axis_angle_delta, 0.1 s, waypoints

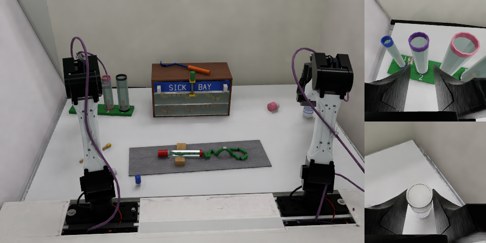R 501 -464 119, 85 -48 -20, -49 -87 1, 39. L 543 407 127, 97 10 -21, 10 -100 -1, 38. Camera -765 120 822, 83 -5 -55, -5 -100 0

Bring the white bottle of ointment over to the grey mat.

right position: 0.1 1.0 4.0; rotation: -0.32 -0.38 0.87 0.6; gripper: 0.0
left rotation: -0.24 -0.92 -0.31 0.8; gripper: 3.8
